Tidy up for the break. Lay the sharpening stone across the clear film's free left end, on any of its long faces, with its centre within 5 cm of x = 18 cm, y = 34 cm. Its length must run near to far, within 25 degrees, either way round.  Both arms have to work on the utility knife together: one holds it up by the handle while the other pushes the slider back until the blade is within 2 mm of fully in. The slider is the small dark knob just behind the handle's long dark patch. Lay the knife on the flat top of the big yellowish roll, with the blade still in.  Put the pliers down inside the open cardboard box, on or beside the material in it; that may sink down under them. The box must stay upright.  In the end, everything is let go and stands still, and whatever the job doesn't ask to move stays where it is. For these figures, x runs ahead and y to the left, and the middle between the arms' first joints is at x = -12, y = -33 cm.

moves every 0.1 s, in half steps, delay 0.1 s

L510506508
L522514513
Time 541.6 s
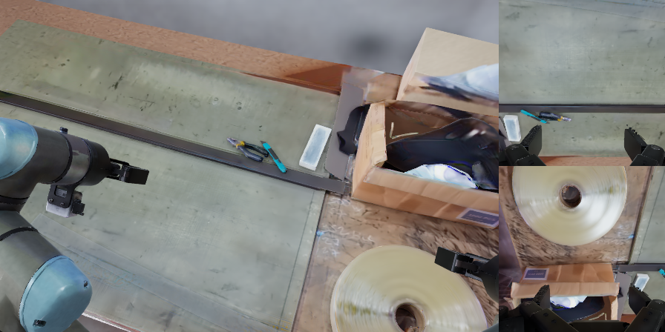C557 R596647297517587546405502531088 L440650347515588545405499532088

L551534533496502501500
L572546547495502503500
L600564567491502504500
L614572574491502504500
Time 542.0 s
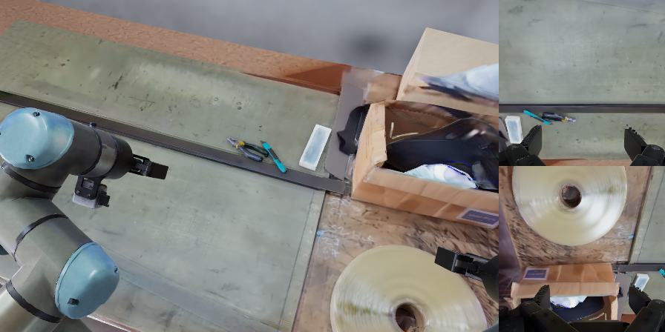C557 R596647297517587546405502531088 L447654352515589544406499533088

L622580583490504502500
L623578580492504502500
L623576580492504502500
L625576580491502504500
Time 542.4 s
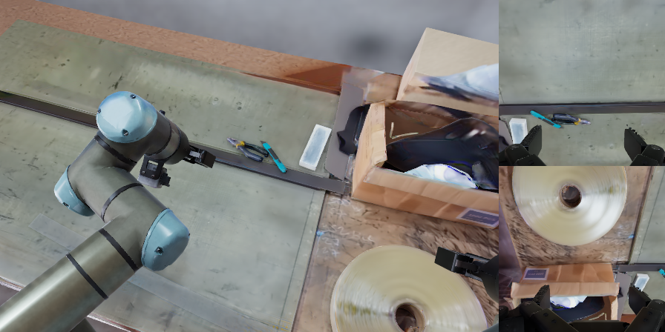C557 R596647297517587546405502531088 L470670368513591538406499535088

L624576582491502504500
L626578582491502504500
L624578582490504502500
L626578582490504502500
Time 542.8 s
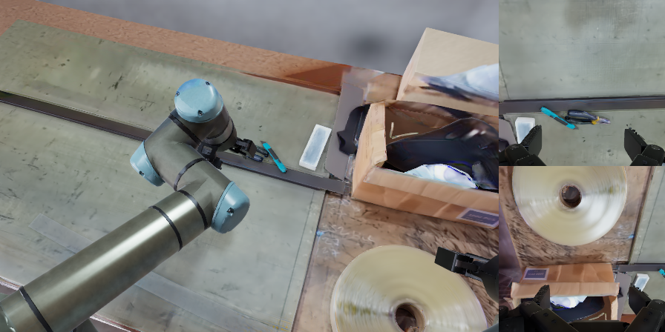C557 R596647297517587546405502531088 L493684383512594533407499536088

L623578580490504502500
L625578580493502504500
L623580580493502504500
L623580580491502504500
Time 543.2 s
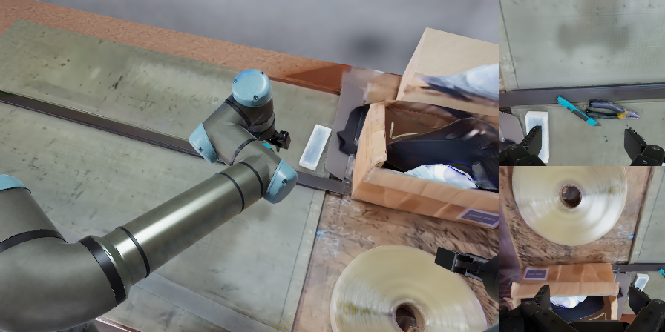C557 R596647297517587546405502531088 L515698398510596527407499538088

L623580580490504502500
L625578580490504502500
L623580580491504504500
L623580580491504504500
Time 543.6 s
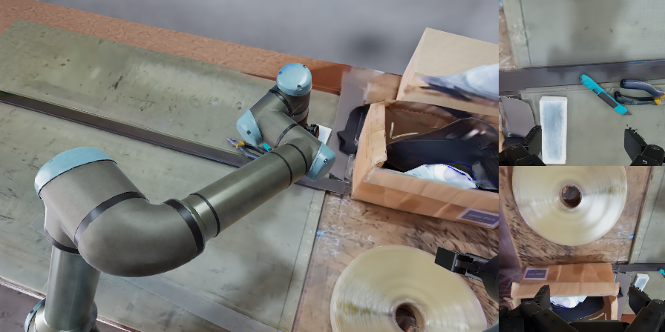C557 R596647297517587546405502531088 L537712413509597522408500540088

L616584574491502504500
L607588570492502502500
L571596549
L541604534
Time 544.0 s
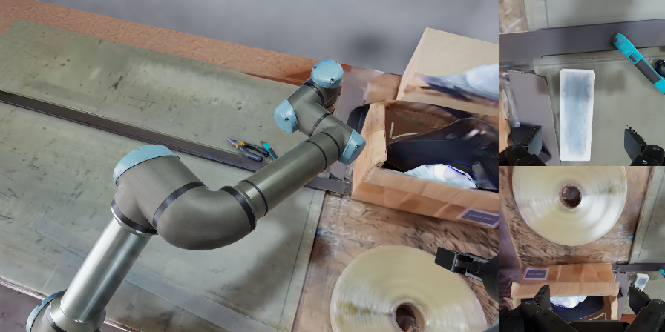C557 R596647297517587546405502531088 L557727427507598517409500541088

L513584513
L509558510
L501526504
L500514502
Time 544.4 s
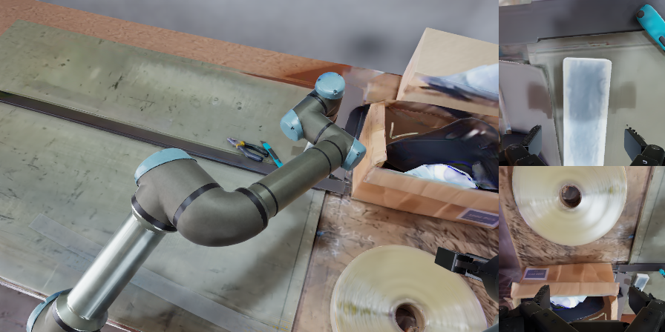C557 R596647297517587546405502531088 L561740430507598516409500541088

hold
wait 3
L499516504
L497528507
L498542511500502500500
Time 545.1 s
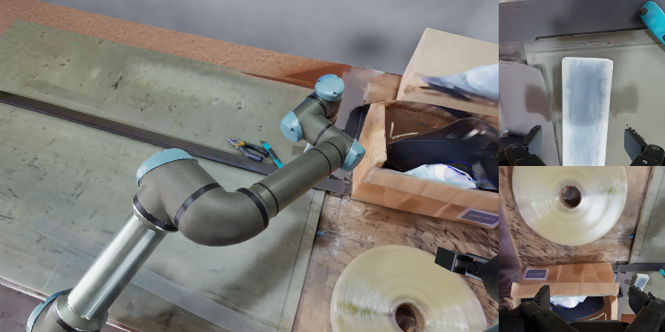C557 R596647297517587546405502531088 L561742430507598516409500541088

L500548508
L502544508
L501534506
L501518504
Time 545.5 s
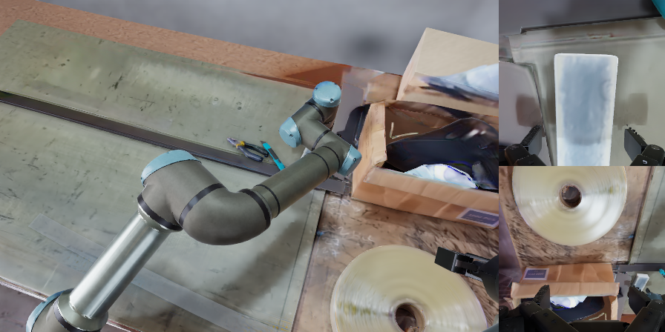C557 R596647297517587546405502531088 L561750432507598516409500542088

L500508502
hold
hold
hold
L500500500500500500460
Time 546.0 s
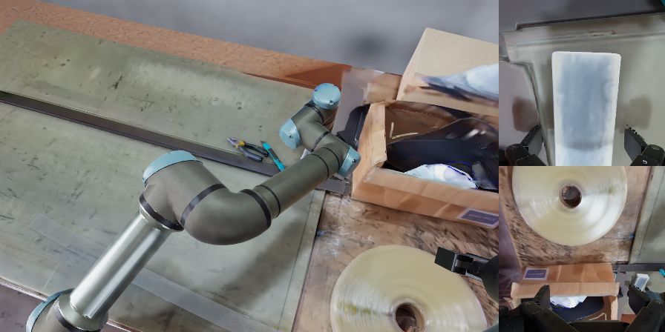C557 R596647297517587546405502531088 L561752432507598516409500542088

L500500500500500500460
L500500500500500500460
L500500500500500500460
L500500500500500500460
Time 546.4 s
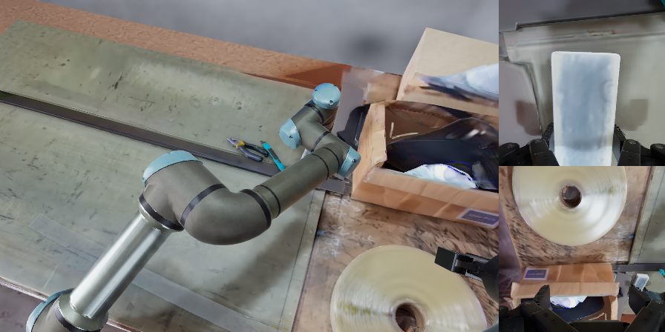C557 R596647297517587546405502531088 L561752432507598516409500542060

L500500500500500500460
L500500500500500500460
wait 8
L500486500
L500472500
L500432500
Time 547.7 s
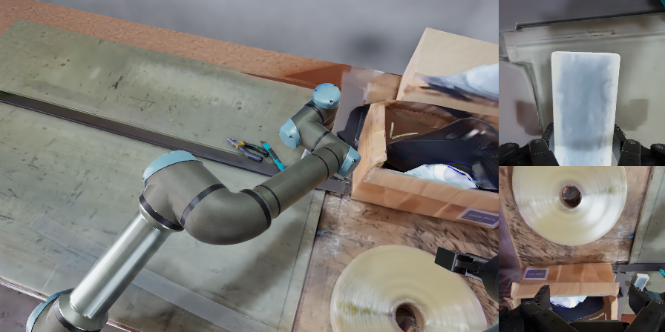C557 R596647297517587546405502531088 L561751432507599515409500542060

L500394502
L462380486
L422390473
L375432455
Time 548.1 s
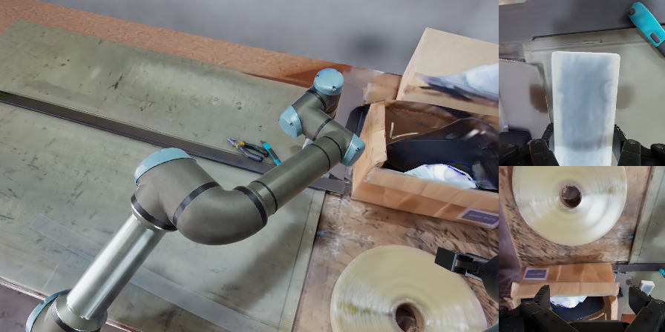C557 R596647297517587546405502531088 L560738431507599515409500542060

L359464451
L345492444
L346488445
L348490445
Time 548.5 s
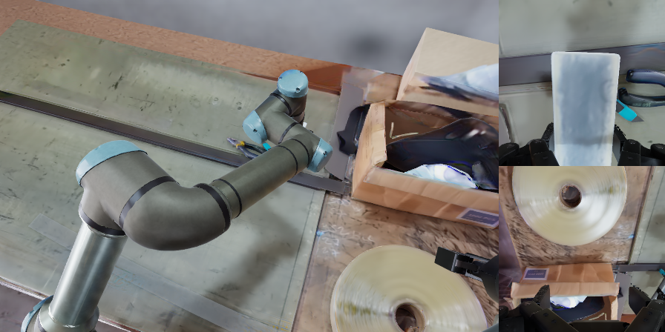C557 R596647297517587546405502531088 L531731421507599515409500542060

L348490445
L348490445
L348492445502498500490
L345492444
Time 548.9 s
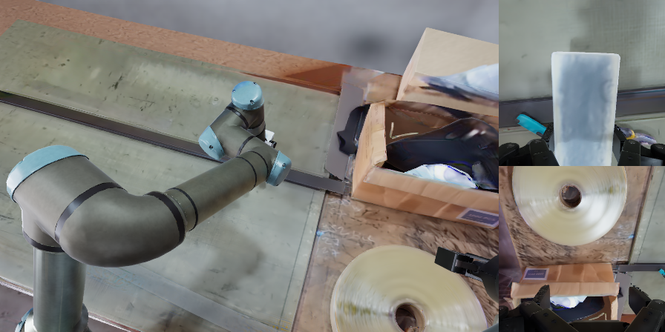C557 R596647297517587546405502531088 L503730410507599515409500542060

L345492444
L346492445
L348494445
L348494445
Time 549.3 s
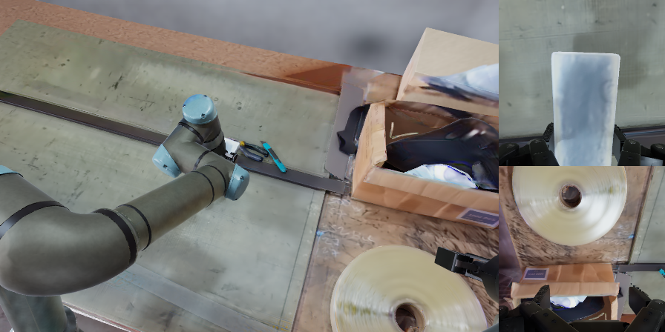C557 R596647297517587546405502531088 L475730400507599516409500541060

L348494445
L346494445500498500490
L346494445
L346494445
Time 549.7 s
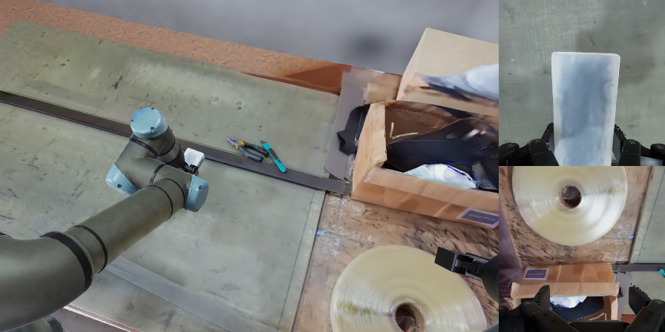C557 R596647297517587546405502531088 L447730390507599515409500541060

L347496443
L347496443
L347496443
L346494445
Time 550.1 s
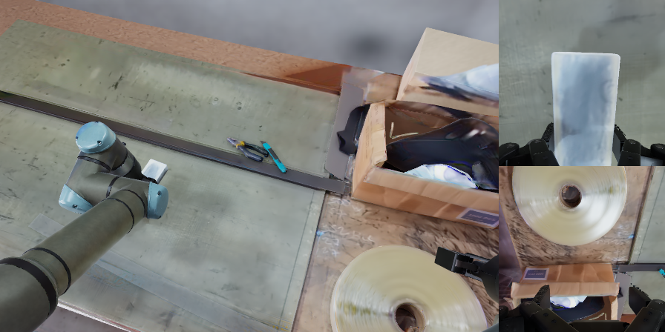C557 R596647297517587546405502531088 L419730379507599515409500540060

L346496445
L345496444502498500490
L345498444
L345496444
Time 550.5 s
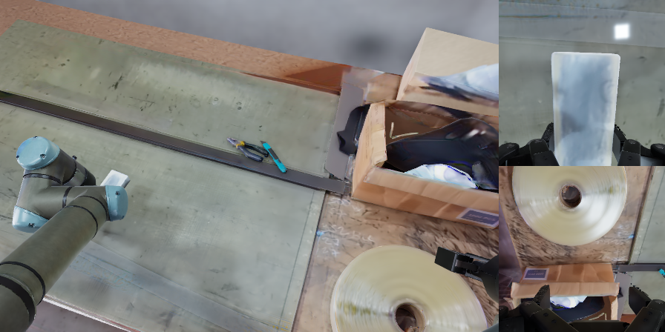C557 R596647297517587546405502531088 L395730370507599515408500540060

L345496444
L348502445
L348508445
L391554462
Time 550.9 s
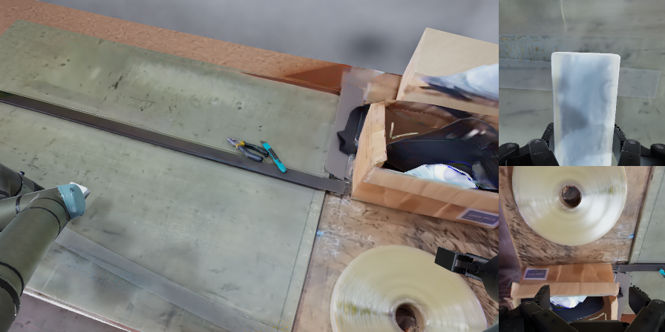C557 R596647297517587546405502531088 L363730359507599516408500540060

L433594477
L482602492
L491578496
L500544502
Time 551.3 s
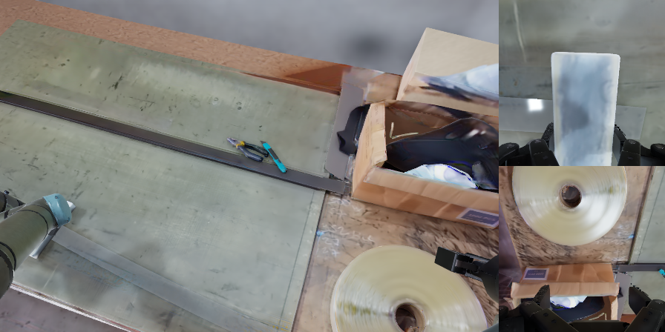C557 R596647297517587546405502531088 L351744354507598516408500540060

L500532502
L500512502
L500506500
hold
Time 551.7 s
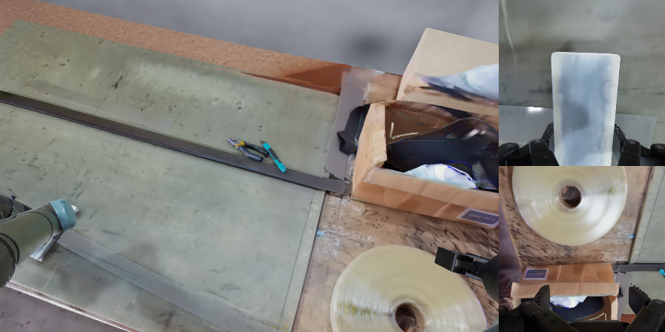C557 R596647297517587546405502531088 L351750354507598516408500540060

hold
hold
L500500502
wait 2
L500502500
L500504500
L500504500
L500504500
L500504500
L500506500
L500506500
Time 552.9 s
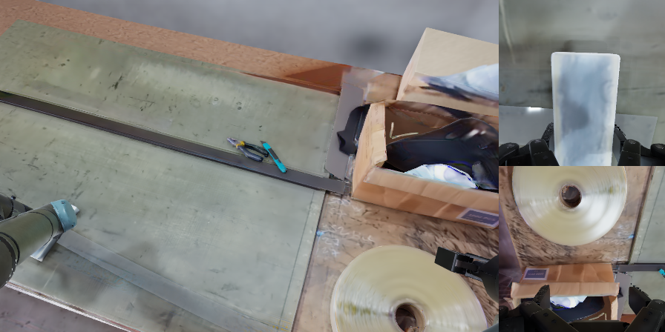C557 R596647297517587546405502531088 L351750355507598516408500540060

L500506500
L500500500
hold
hold
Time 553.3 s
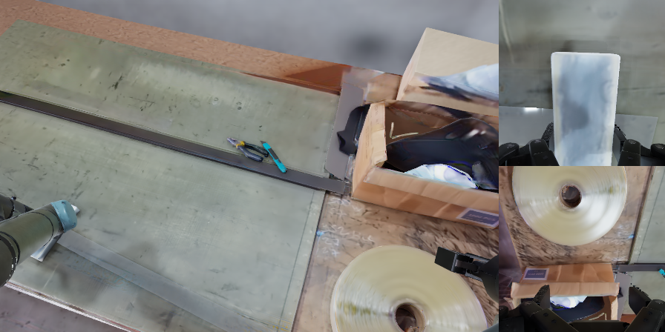C557 R596647297517587546405502531088 L351751355507598516408500540060

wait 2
R492506510500498500476 L500500498500500500521
R486512520498494500476 L500500498500500500521
R466530547496488499476 L500500500500500500521
R452542567496482499492 L500500500500500500516
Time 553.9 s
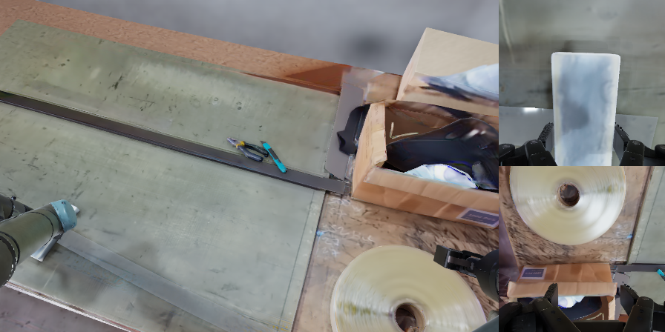C557 R594648300516587546404502529068 L351751355507598516408500540072

R430560594494474499500 L500486500
R424566606494470499500 L500472500
R416574616491468498500 L500434500
R414574616491470498500 L500408502
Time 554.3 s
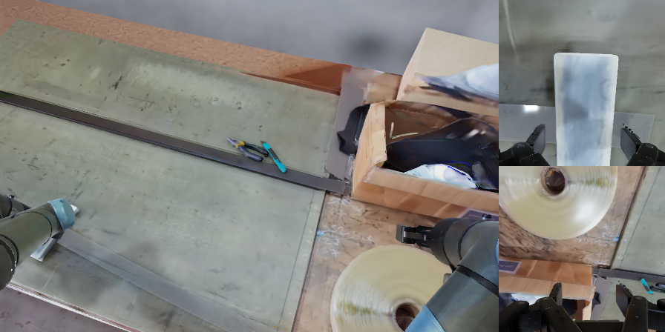C557 R584656314510589545401503516064 L351749354507598516408500540081

R414574616491470498500 L532382505501498496500
R414572616493468497500 L563376506500494492500
R415572618493468497500 L611398509498492484500
R415572618491468498500 L634424510497490480500
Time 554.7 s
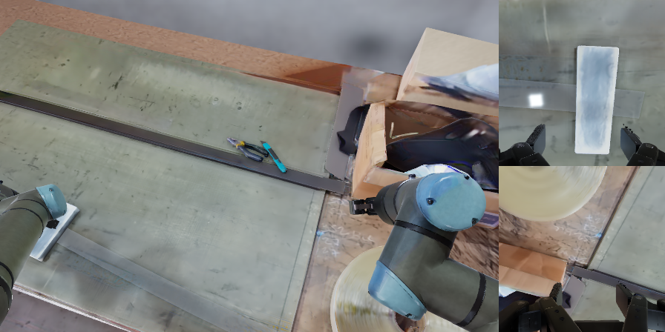C557 R567671337502591541400505494064 L359728355510598516407503538081

R415572618491468498500 L655446511498488476500
R414572616493468497500 L656446509498486476500
R414572616493468497500 L656448509498488476500
R415572618493468497500 L654448509497488476500
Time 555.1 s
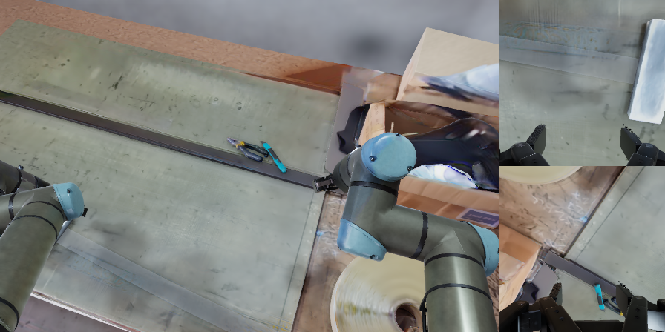C557 R553683356496593537403506476064 L382718357521596516406515531081

R416572618491468498500 L654448509497488476500
R414574616491468498500 L654448509497488476500
R414574616491468498500 L656448509497488476500
R414574616493468497500 L656448509498488476500
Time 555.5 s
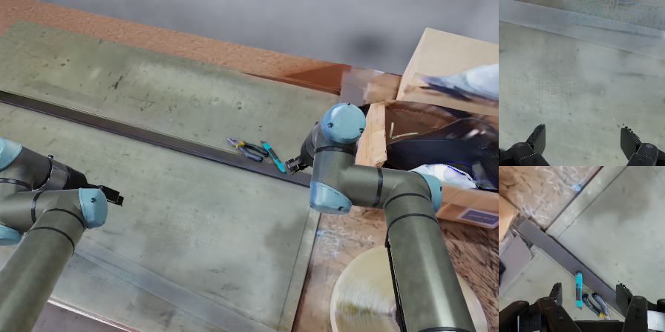C557 R536698380490595530411505455064 L413707359536592516408531523081

R414572616493468497500 L656448509498488476500
R414572616491468498500 L654448509498488476500
R414572616491468498500 L654448509497488476500
R414574616491468498500 L654448509497488476500
